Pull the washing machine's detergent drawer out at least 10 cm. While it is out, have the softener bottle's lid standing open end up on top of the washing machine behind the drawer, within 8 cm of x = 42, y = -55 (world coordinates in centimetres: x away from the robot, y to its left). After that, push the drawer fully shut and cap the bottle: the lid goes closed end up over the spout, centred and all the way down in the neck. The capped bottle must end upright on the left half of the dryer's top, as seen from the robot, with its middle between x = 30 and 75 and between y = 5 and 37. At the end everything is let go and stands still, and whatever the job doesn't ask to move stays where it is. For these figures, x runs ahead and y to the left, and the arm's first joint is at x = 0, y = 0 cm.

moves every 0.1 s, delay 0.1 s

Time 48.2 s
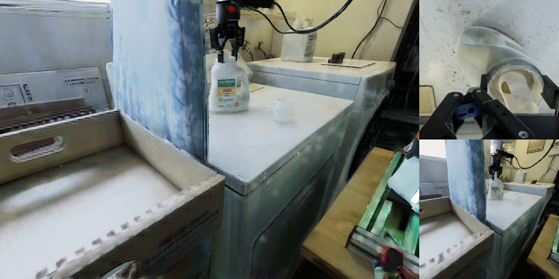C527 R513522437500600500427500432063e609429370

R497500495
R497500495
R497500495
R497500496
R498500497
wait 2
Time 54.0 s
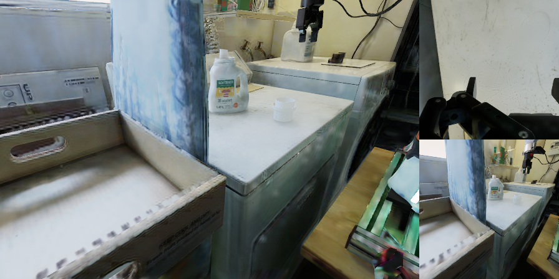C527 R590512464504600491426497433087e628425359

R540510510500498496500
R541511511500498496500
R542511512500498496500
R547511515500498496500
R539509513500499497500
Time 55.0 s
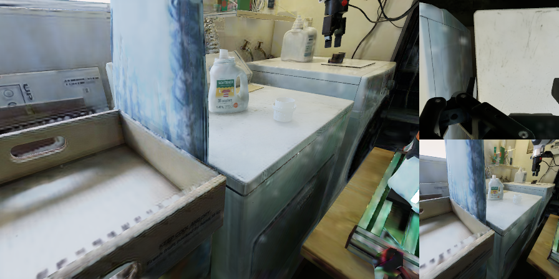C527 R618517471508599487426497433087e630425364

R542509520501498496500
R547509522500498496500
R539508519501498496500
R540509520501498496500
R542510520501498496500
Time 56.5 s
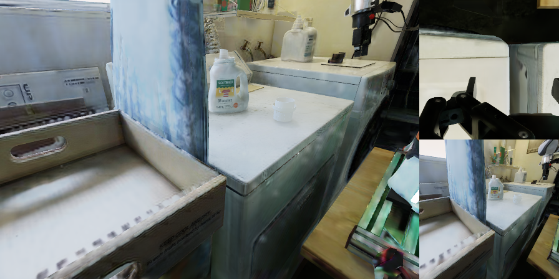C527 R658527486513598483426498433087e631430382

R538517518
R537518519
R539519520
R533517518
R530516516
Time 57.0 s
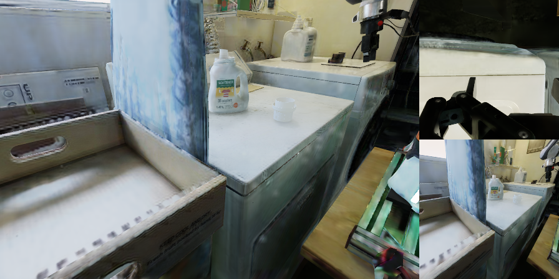C527 R671533490515597483426499432087e632433389

R526514515
R523512515
R520510514
R518509512
R515508511
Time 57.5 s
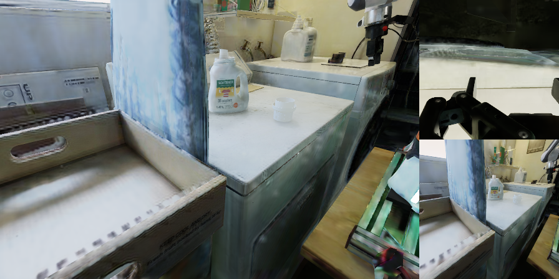C527 R679537493515597483427499432087e634436395

R514507510
R513506509
R513506509
R513507509
R511506508
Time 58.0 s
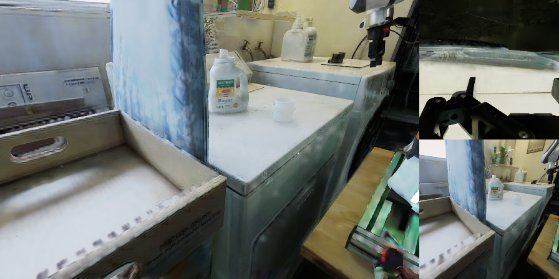C527 R683539495515597483427499432087e634438398

R509505507
R506504507
R505503506
R504502505
R502502503
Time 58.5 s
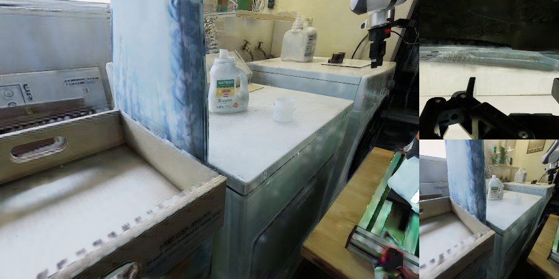C527 R685540496515598484427500432087e635439399

hold
hold
R498500500
hold
hold
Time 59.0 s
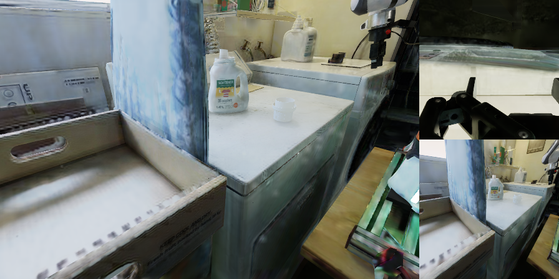C527 R685540497514598485427500432087e635439399

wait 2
R500503499
R500506499
R500512499
R500517499
R499517498
R499516498
R499513497
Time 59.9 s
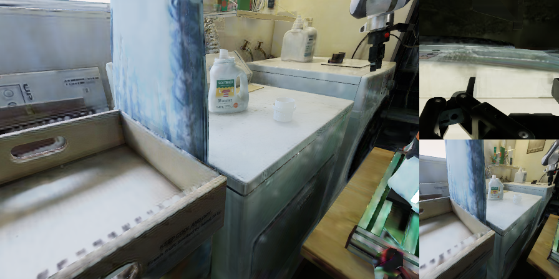C527 R685544497515598485427500431087e636440400

R498510497
R498509496
R498510496
R497514495
R497519493
R496524492
R495529490
R496532487
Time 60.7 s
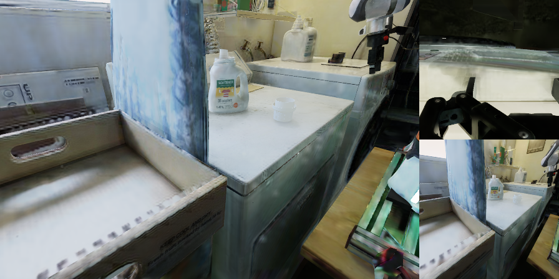C527 R685546497515598485427500431088e636441401

R498535485
R501535481
R504535477
R507535474497501500500
R510535470496501500500
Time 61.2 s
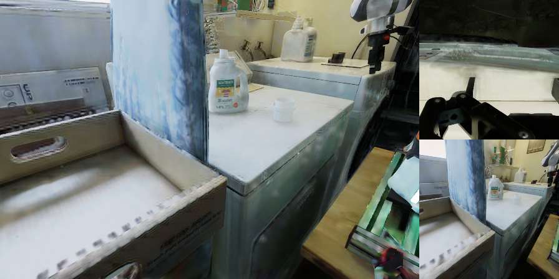C527 R686546497514598488427502431088e636440400

R513536466496500500500
R516536464496500500500
R520536460496500500500
R523536457496500500500
R525536455495499499500
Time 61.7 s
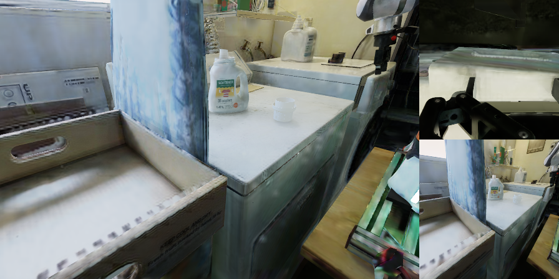C527 R690546493513598488426502432088e637438397

R526535454495499499500
R526535454495499498500
R527535454496499498500
R527535454496499498500
R526535455495499498500
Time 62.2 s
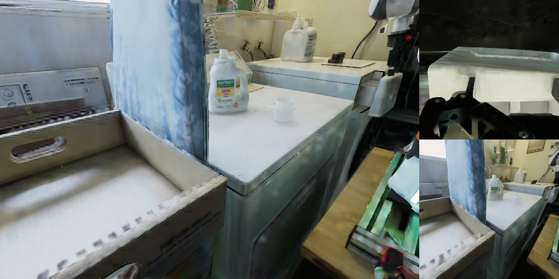C527 R698546485512599489426501433088e639436393

R521535460495498497500
R519535463495498497500
R516535466495498497500
R515535467495498497500
R514535468495499497500
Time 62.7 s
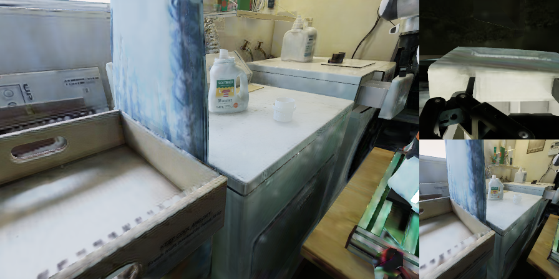C527 R704546479512599489426501433088e641434390

R513535470495499498500
R512535470495499498500
R512535470495498498500
R512535470495498498500
R511535472495498498500
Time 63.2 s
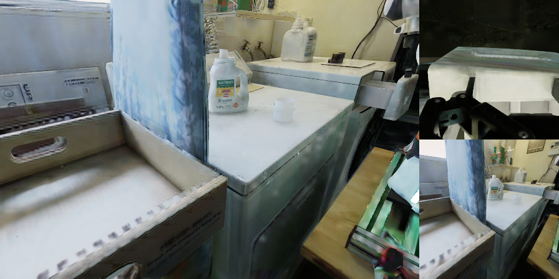C527 R707546476512599489426501433088e641434389

R509535474495499498500
R507535476495499497500
R506535477495499497500
R505535478495499497500
R505535478495499498500
R505535478495499498500
R505535478495499498500
R505535478495499498500
R505534479495499498500
R505532480495499498500
R504528482495499498500
R504524485495499498500
R503518488495499498500
R502512492495499498500
R502505495495499498500
R501499497495499498500
R498488498495499498500
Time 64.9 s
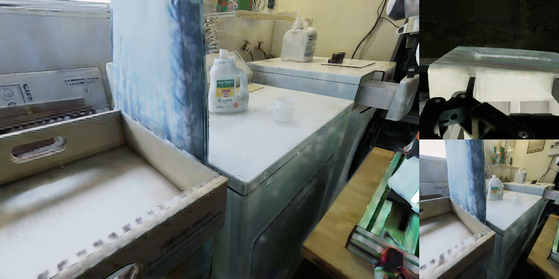C527 R708546474512599489426501432088e641434388

R494478498495499498500
R482468493496500498500
R470462488497500498500
R459464481
R453468476499502499500
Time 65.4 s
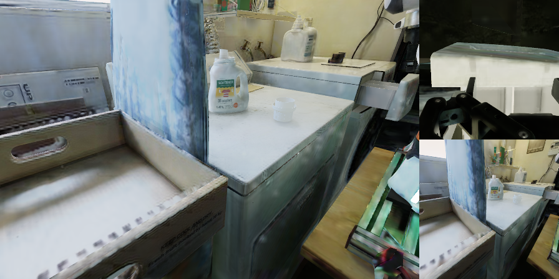C527 R704539476512598486427500431088e640433386

R450475470
R461484471
R461487470500502499500
R460488470500503499500
R455487469500503499500
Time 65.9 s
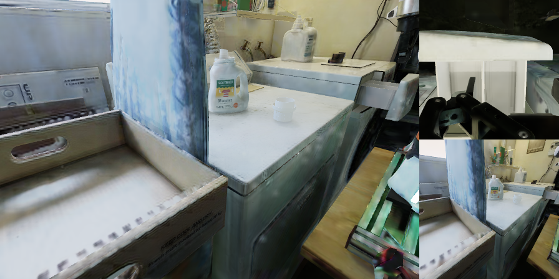C527 R690531471511599488426500432088e637428375

R461489472
R460489471500502499500
R459490470
R455491468500503499500
R463493472
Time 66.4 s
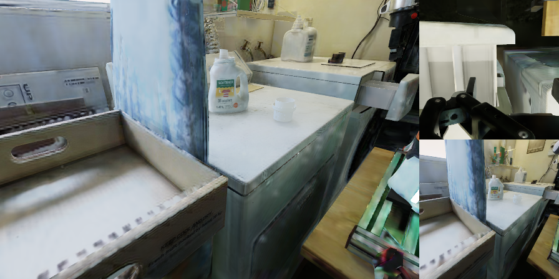C527 R676528466510599489425500434088e635426364

R462494471
R461496470500502499500
R456497469500503499500
R464498472
R462498472
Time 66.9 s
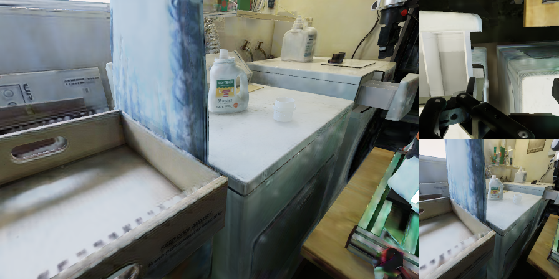C527 R661526460509599490424500435088e634425354

R461499471501502500500
R456500470
R463500472501503500500
R460500472501503501500
R457501472501504502500
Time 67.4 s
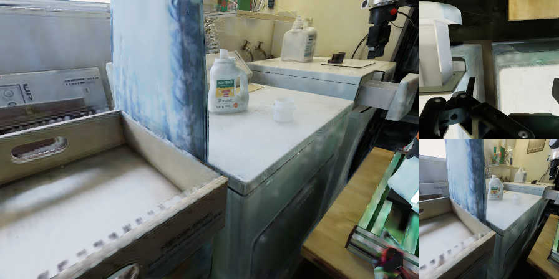C527 R648525454509599491423501436088e633425345

R453501470501504502500
R461501473500503501500
R460501473500503501500
R459501472501503501500
R455501471501503502500
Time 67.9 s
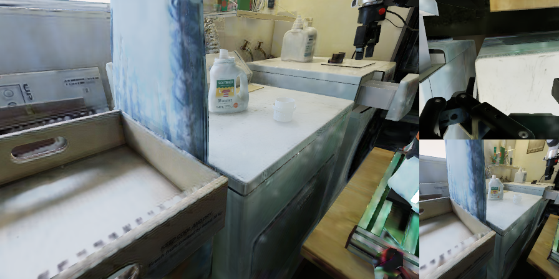C527 R634525449507599493422501437088e633426338

R463501473501503501500
R462501473501503501500
R461501472501503501500
R456501471500504502500
R465501474500503501500
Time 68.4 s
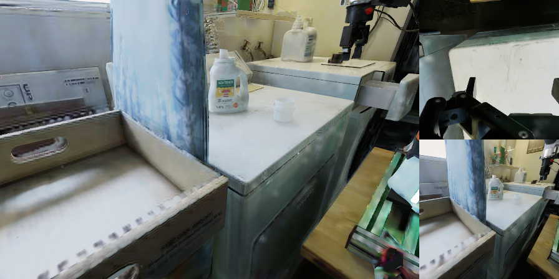C527 R619525443506600494421501438088e633427332

R464501474500503501500
R463502473500503501500
R458502471501504501500
R466502474501503501500
R466503474501503501500
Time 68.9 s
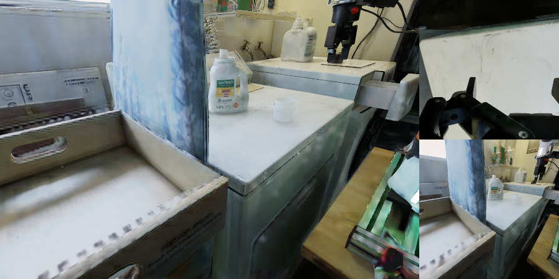C527 R604525437504600495420500440088e634428329

R465505475501503501500
R460507474501504501500
R468507478501503501500
R467508479502503501500
R466510479502504501500
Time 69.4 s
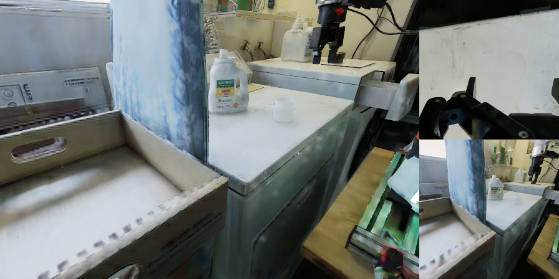C527 R590526431503600496419500441088e635429326

R461511477502504501500
R468510480502503501500
R467511480502503501500
R465512481501503501500
R462514480501504501500
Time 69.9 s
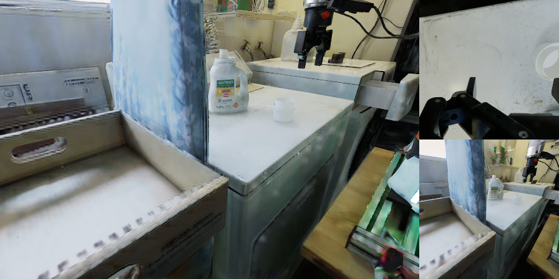C527 R577528425501600498418500442088e635429326

R468513482501503501500
R472513484500503500500
R476511486
R478510488
R480508489500503501500
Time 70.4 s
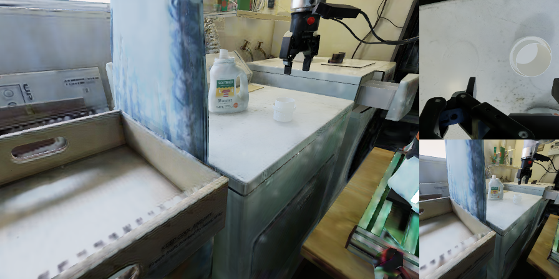C527 R566531420501600500418501443088e633429328

R482506491
R485505492
R488504492
R488504492
R488504493
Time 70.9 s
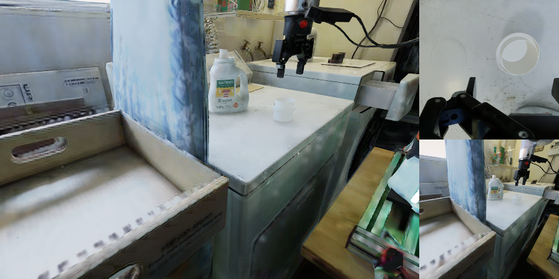C527 R560533418500600501417500444088e632428329

R488504493
R490503493
R493503494
R496502495
R497502496
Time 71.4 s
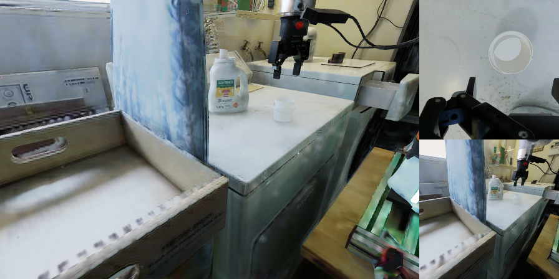C527 R558534417500600501417500444088e632428330

R497502496
R497502496
R498501496
R499501497
hold
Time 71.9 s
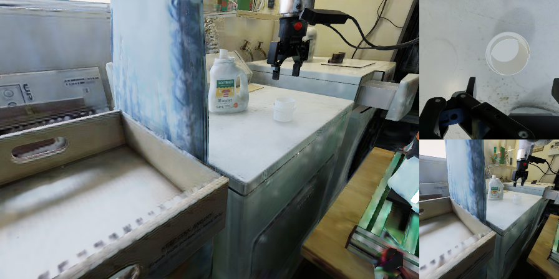C527 R557534416500600500416500445088e632428331

hold
hold
hold
hold
hold
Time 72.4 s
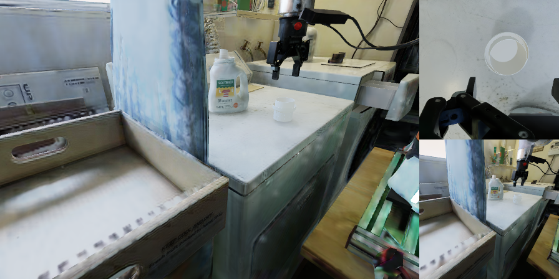C527 R557534415500600500416500446088e632428331

hold
R502505498
R503510497
R504522495
R505531494
R505537493
R503537493
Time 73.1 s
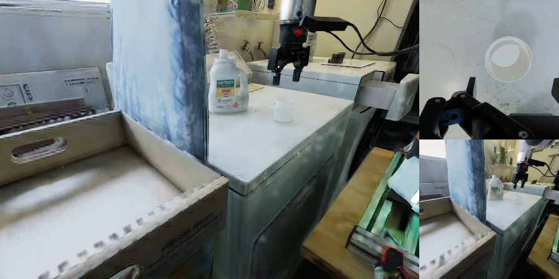C527 R558539414500600500416500445088e632427332

R502533494
R500525495
R500520497
R499516498
R499514498
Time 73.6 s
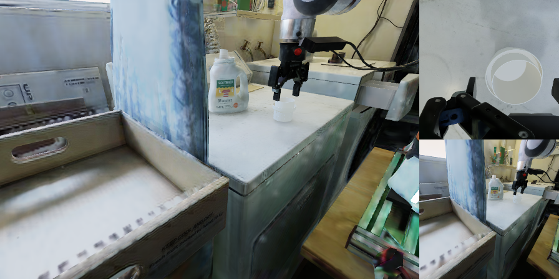C527 R559550413500600499416500445088e629426337

R499513498
R499512498
R499512499
R499512499
R500509499
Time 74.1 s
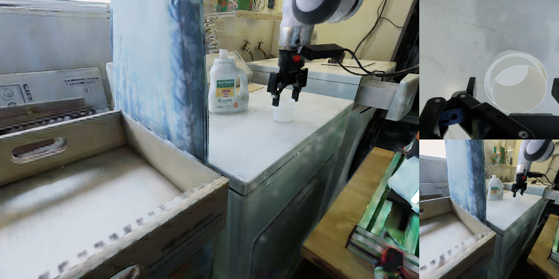C527 R558554413500600499416500445088e628426339

R500506499
R501504499
R501502500
hold
hold
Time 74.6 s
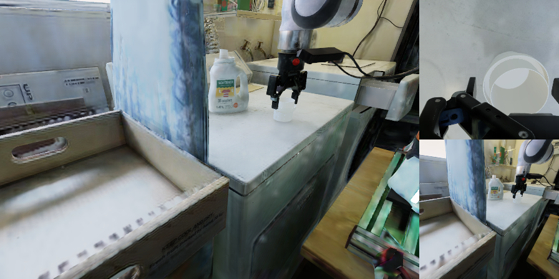C527 R558556413500600499416499445088e627426341

hold
R502500501
R502499501
hold
hold
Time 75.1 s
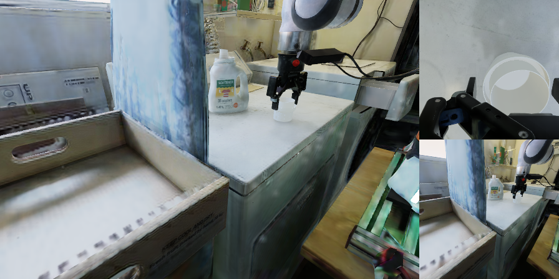C527 R558556413500600500416500446088e626426341

hold
hold
R500498500500500500460
R500499500500500500460
R500499500500500500460
R501499499500499500460
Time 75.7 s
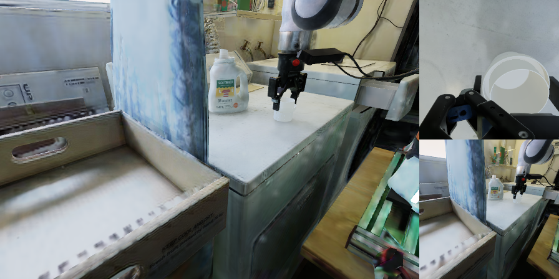C527 R558556413500600500416500446074e626426340

R501500499500499500460
R501500499500499500460
R500500499500499500460
hold
hold
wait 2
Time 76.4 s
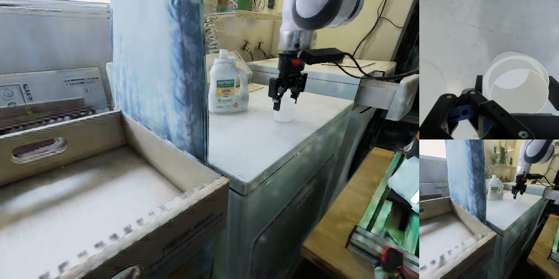C527 R558556413500600500416500446073e627426340

R500494500
R500489500
R505478504500503500490
R509469508499506500490
R518461517499512500490
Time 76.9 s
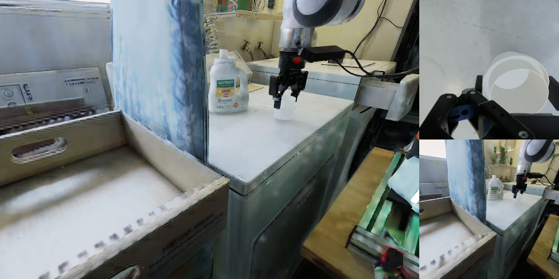C527 R559554413500600501416500446073e628426338

R524457524499517500490
R529461529499521500490
R531466531499524499490
R527474526499521499490
R527477526499521498490
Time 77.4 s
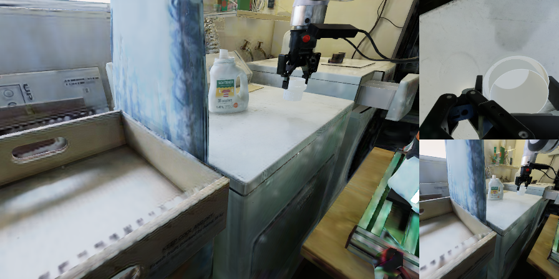C527 R567541421498600501407498463073e631428330

R529477528499522498490
R527479526499519497490
R530478529499520497490
R532478531499522497490
R529480528499520497490
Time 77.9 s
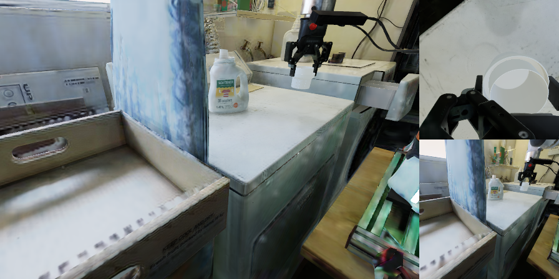C527 R576533430497600501401497485073e630428329

R532483530499521497490
R534485532498522496490
R531489529498520496490
R533493532498521496490
R535497535497522497490
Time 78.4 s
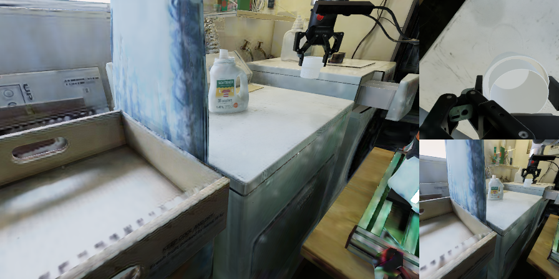C527 R586527439497600502400497509073e628428330

R532500533497520497490
R534501536497520497490
R535502538497522497490
R532503535497520497490
R534503537497521497490
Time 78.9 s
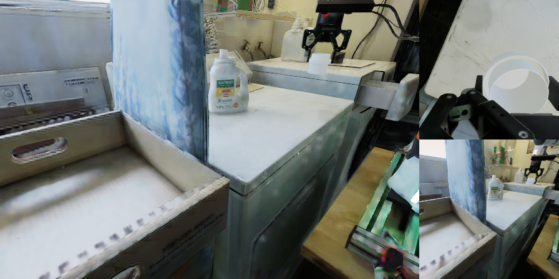C527 R596526449497600502405497532073e626427335

R536504540497522497490
R533503537498520497490
R535504539498521497490
R537504541498522497490
R533505538498520497490
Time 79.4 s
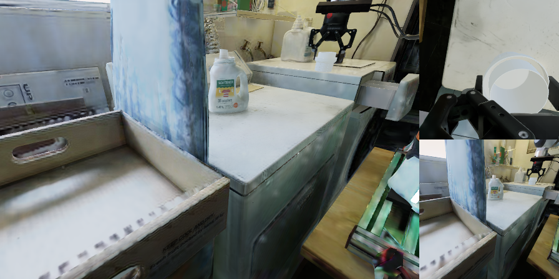C527 R607526459498600502415497553073e625425344

R536505540498521498490
R538506542498522498490
R535506538498520497490
R537507540498521497490
R538507542498522497490
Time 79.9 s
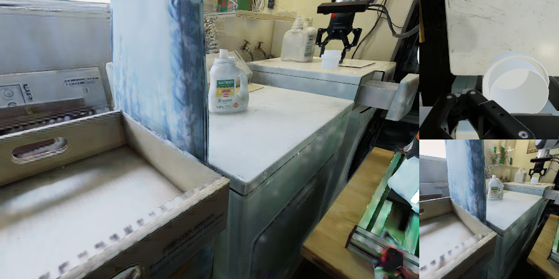C527 R617525470497600502430497571073e625425353

R535507538498520497490
R538508540497521497490
R540508541497522497490
R537508537497520497490
R539509537497521498490
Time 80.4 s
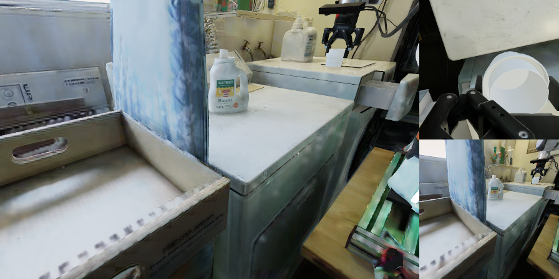C527 R627525481498600503449496586073e627425364

R541510538496522498490
R537510534496520497490
R539511535496521497490
R541513537495522497490
R538512533495520497490
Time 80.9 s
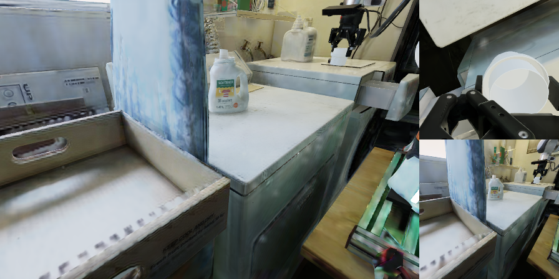C527 R638525492497600504469496595073e630427374

R541513535495521497490
R542514537496523497490
R539514533496520497490
R540516534495519497490
R539517533495518497490
